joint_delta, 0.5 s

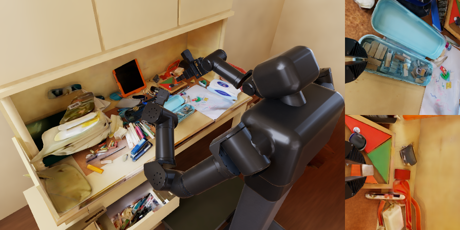R joints -63 -4 10 -44 -6 56 9, 768 -217 65, 72 10 -69, 14 -99 0, 19. L joints -36 28 -32 -106 -10 62 -68, 523 86 51, 25 -59 -77, -92 -38 0, 4. Camera -212 686 930, 57 -49 -66, -65 -76 0

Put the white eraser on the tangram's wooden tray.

R488481554533422475471486 L499500500500500500500499
